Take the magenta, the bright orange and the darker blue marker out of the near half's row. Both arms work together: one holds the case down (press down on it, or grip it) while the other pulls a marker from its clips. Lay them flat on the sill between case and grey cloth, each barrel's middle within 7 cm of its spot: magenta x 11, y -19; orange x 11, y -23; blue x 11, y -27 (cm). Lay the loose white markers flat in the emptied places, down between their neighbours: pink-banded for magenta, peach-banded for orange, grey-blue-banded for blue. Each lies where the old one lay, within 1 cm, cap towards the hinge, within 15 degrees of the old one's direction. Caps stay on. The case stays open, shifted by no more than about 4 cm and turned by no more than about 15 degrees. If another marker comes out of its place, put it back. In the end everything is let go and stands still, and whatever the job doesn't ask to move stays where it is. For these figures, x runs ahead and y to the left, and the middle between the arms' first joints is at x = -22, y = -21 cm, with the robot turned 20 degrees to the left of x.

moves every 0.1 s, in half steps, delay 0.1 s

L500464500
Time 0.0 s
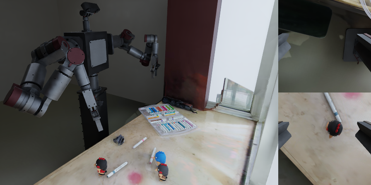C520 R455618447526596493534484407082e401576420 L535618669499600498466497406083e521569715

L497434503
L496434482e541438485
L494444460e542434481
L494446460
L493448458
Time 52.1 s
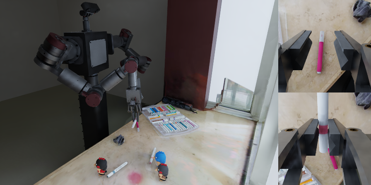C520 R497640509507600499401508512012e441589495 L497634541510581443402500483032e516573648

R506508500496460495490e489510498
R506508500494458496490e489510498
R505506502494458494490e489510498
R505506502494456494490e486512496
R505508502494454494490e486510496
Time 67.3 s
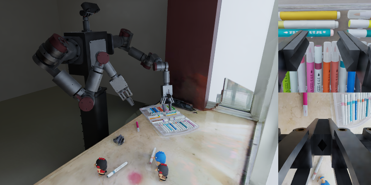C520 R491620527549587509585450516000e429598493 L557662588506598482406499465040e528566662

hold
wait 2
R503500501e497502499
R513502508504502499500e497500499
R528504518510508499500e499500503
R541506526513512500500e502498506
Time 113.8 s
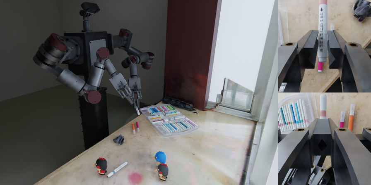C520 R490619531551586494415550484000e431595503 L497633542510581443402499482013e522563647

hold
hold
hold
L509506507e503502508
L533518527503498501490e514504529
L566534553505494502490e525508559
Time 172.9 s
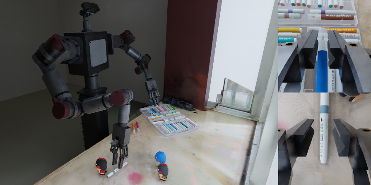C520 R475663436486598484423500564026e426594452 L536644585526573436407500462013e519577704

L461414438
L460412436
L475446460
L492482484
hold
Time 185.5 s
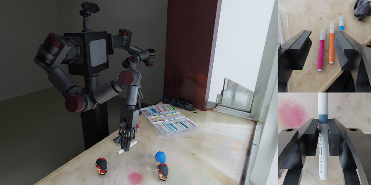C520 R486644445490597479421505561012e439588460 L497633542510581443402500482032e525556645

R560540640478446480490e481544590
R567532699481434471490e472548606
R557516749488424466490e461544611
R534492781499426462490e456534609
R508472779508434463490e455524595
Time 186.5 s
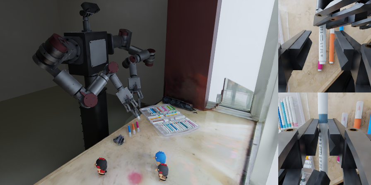C520 R499643531552585488415550483012e426600494 L497633542510581443402500482032e525556645

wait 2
R498474494
R499448490
R502454493
R501468496
R499484498
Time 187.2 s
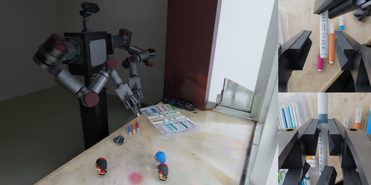C520 R499635529552585488415550484012e430598494 L497633542510581443402500482032e525556645

R501496502e512496492
Re510496492
hold
hold
hold
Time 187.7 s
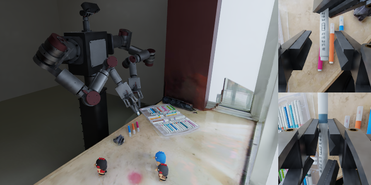C520 R499634530552585489415550484012e431597494 L497633542510581443402500482032e525556645

L500498500500500500467
L500500500500500500468
L500500500500500500481
L498500501500500500488
L500500500500500500488
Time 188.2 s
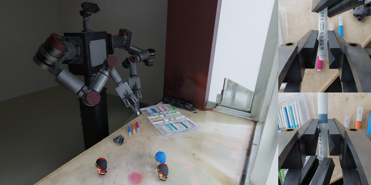C520 R499634530552585489415550484012e431597494 L497633542510582443402499482013e525556645

L500500500500500500488
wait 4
R500500500500500500518
R500500500500500500519
R500500500500500500514
hold
hold
hold
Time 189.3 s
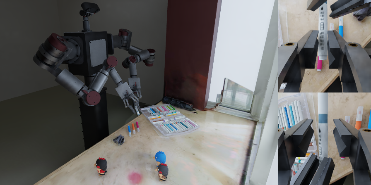C520 R499634530552585489415550484028e432597495 L497633542510581443402500482013e525556645

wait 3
R480466505
R458432508
R460430514502500499540
R469438513502500499540
R484466508499498498540
R498490505499498498522
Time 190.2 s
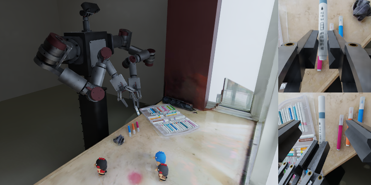C520 R490621531552585488415550484065e436593500 L497633542510581443402500482013e525556645

R498498501500500500510
R500500500
hold
hold
L508504506e503504509
L528514524501496502490e513510529
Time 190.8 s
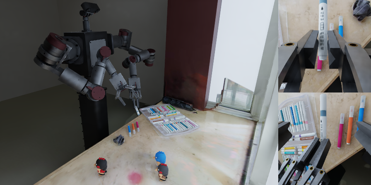C520 R490620531552585489415550484080e436592501 L497633543510581443402500482013e525556647

L554528551501492504490e525514557
L576540577503490503490e530518585
L591550601505488502490e529520606
L594554621508486504490e525518623
L592554639508484504490e518512634
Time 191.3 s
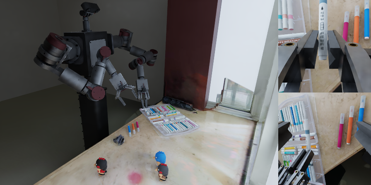C520 R490620531552585489415550484080e436592501 L514642561512583446403498475013e531560666

L583552649510484503490e507502638
L571546653509486501490e496494633
L558538645508488499490e489488623
L544526624508490499490e485484601
L530518596506492500490e486484573
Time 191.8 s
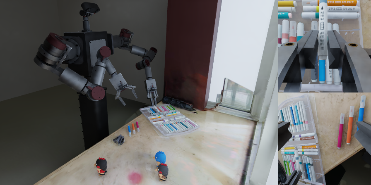C520 R490620531552585489415550484080e436592501 L532653597517587453406499465013e532560697

L518510557504494501490e490490544
L507506525e495496517
L500502506
hold
hold
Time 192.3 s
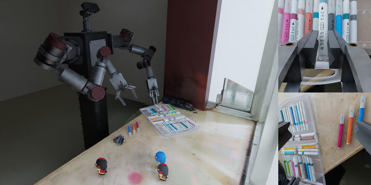C520 R490620531552585489415550484080e436592501 L535655607518588456408500462013e530558707

hold
L500512500500502500490
L500524500500504500490
L501528502
L499528503
L498528501
L498524501
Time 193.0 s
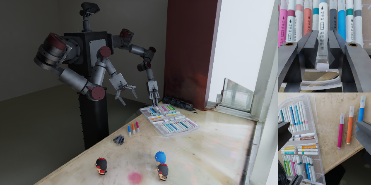C520 R490620531552585489415550484080e436592501 L536661607518588456407501464013e529560706

L498520501
L498510501
hold
hold
hold
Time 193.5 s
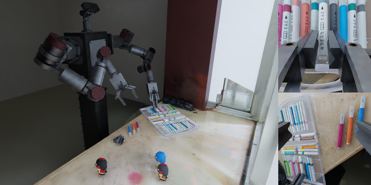C520 R490620531552585489415550484080e436592501 L535663607518588456407500464013e528562706

L500500500500502500514
L499500498500502500511
L502500499500500500508
hold
hold
hold
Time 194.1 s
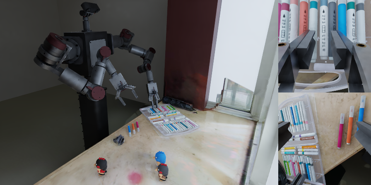C520 R490620531552585488415550484080e436592501 L535664607517588456407500464022e529561706

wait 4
L500472500
L500444500
L504414499499500498540
L504394501499498498540
L506434500499498498540
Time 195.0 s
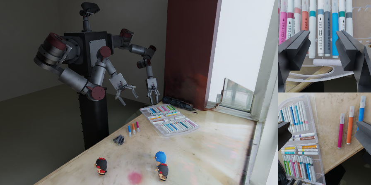C520 R490620531552585488415550484080e436592501 L533651608516588456407499464045e530556707

L508480497499500498528
L502498499500500500515
L500500500500500500505e497508503
Le497508503
hold
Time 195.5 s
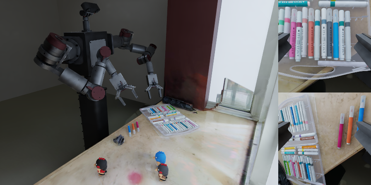C520 R490620531552585488415550484080e436592501 L535645607518588455407500464081e531553708

hold
hold
hold
hold
hold
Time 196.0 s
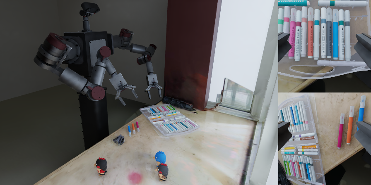C520 R490620531552585488415550484080e436592501 L535645607517588455407500464081e531553708

hold
hold
hold
hold
hold
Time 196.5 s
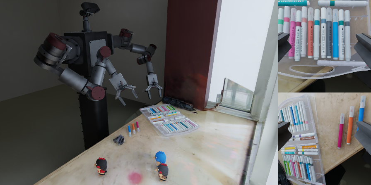C520 R490620531552585488415550484080e436592501 L535645607517588455407500464081e531553708

hold
hold
hold
hold
hold
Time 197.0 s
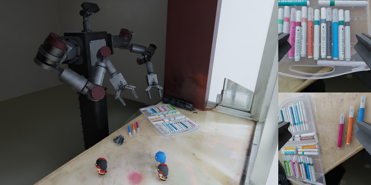C520 R490620531552585488415550484080e436592501 L535645607517588455407500464081e531553708

done
